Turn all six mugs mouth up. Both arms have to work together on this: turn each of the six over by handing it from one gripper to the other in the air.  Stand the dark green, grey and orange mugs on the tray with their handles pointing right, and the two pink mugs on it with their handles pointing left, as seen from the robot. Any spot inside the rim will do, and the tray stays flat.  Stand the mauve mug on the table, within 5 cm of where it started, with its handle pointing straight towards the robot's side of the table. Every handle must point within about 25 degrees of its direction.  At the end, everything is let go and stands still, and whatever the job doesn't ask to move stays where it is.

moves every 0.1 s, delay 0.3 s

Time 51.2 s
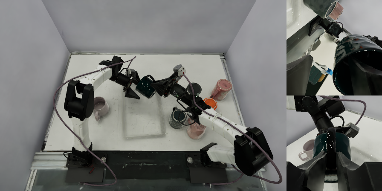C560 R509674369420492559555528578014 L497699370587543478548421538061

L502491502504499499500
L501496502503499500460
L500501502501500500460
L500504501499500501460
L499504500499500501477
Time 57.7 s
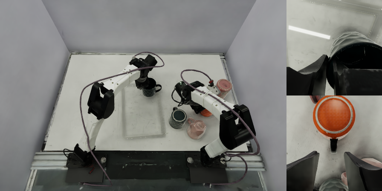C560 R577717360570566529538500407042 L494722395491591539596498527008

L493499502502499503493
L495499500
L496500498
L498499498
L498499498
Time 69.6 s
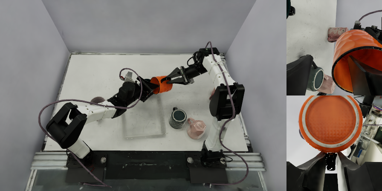C560 R526679374413548486531530410015 L513697377564528572534406506061

L499501500500500500460
L499501500500500500477
L499502500500500500482
L500500500500500499491
L500499500499500499491
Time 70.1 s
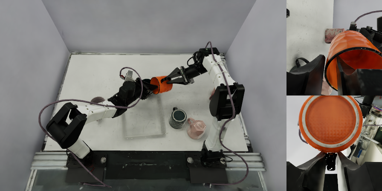C560 R526679374414548486531530410015 L513696377564526572534406504014

L500499499499500499491
R500500500500500500535
R500500500501500500535
R500500500500500500530
L500495500501500498494
R500502499 L501490501503500497494
R500502499 L501489501503500497494
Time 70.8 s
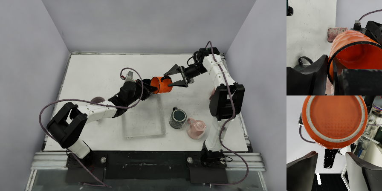C560 R526678374413548486531530410047 L513698377564529571536407506007

R500502499 L501489500503500497494
R507499501500502499500 L498489499503500498494
R514496502501503499500 L494488498503500498494
R522498505504503495500 L486490493502500500494
R529499506507503492500 L480490488501500502494
R527509507511499486493 L475493485499500505494
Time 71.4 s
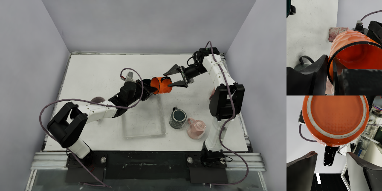C560 R526678374413548486531530410048 L513699377563530571536407507007

R521520505512495481493 L473498484497500508494
R512528503512491477495 L476509483494501512494
R508533503511489475500 L479520481491502516494
R503536501510487474500 L483527479490503519494
R500537500509486473500 L485527478489503520494
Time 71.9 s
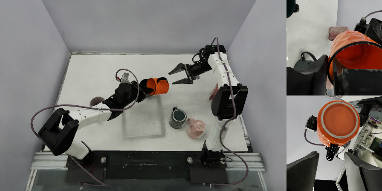C560 R532678376418556492534538414042 L507695373562531572536407508007

R501535498509485473500 L488521476490503521494
R503533499510485473500 L489513477492503521494
R505533497509484474500 L492504477493503520494
R507533495509484474500 L492499477494503520494
R510534493508482475500 L489499477494502521494
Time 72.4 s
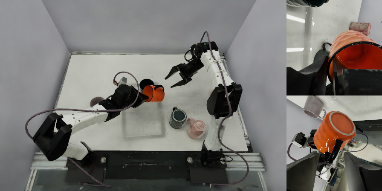C560 R529687376436576490557538427042 L502705366555552566554418519007

R512533492508481475500 L486502476493502522494
R514532492508480476500 L483504475493502524494
R516532491507479477500 L482505475492502525494
R519532490506477479500 L480505474492502527494
R522533489505476480500 L478506473491503528494
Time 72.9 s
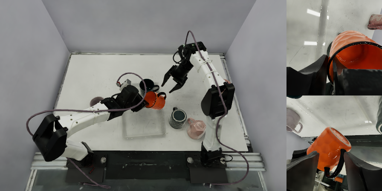C560 R527695373459590488579529446042 L501707358545567559570432523007

R527535489504475481500 L475511472490503530494
R529535490505474482500 L472515471489503532494
R531533493506473484500 L474521472488503534494
R532530495508473486500 L476525474488503535494
R526518500508479490500 L477521480490502529494
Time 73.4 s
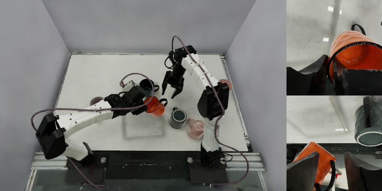C560 R530704367479597484595516472042 L500705350531579553583450525007

R523511502508483492500 L478522484492501526494
R519505504509486494500 L478519487493500522494
R519505501508487494500 L482517490495501521494
R518504500507488494500 L485516490495501519494
R516503501506490494500 L484513490495501518494
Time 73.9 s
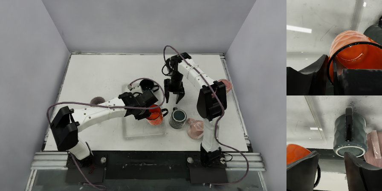C560 R536714364492598482600507498042 L499713344512589543594476524007

R514501502506493494500 L482507492496500516494
R513500502505494495500 L481506493497500515494
R513500501505494495500 L480506493497500515494
R513500500505494495500 L481508492497501516494
R514500500505494494500 L481510491496501516494
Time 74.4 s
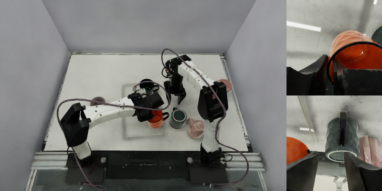C560 R539716363496599484599506509042 L501718342504592540596485524007

R513499500505496495500 L481507492496501515494
R512498502505497495500 L479504492497501514494
R511497502505498495500 L478501493497501513494
R510497502505499495500 L478499493498501513494
R510497502504499495500 L478499493498501513494
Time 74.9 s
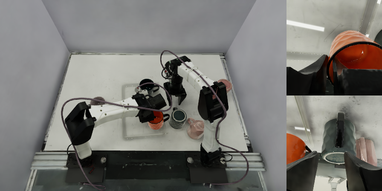C560 R540718362498599484599505515042 L502721342500592539597489524007

R510497501504499496500 L478500494498500513494
R509497501504499496500 L478501493497500512494
R506498501503499497500 L479503493497500511494
R504499501 L480503492496500509494
R501501501 L484502493497500507494
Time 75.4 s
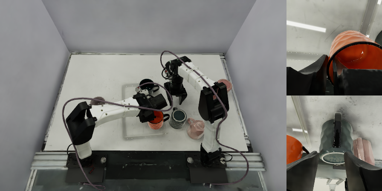C560 R541717363500599487599502516042 L502720342498592540597492524007

L489501495497501505494
L493500497498501503494
L496500498
hold
hold
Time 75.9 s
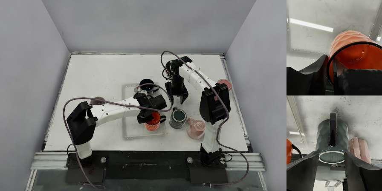C560 R543717363502599489599499517042 L497721341491592538597500524007

hold
hold
R501509501500501501500 L501507500502502500494
R501516502501501502500 L502513501503503500494
R502526500501502501500 L501520501504504500494
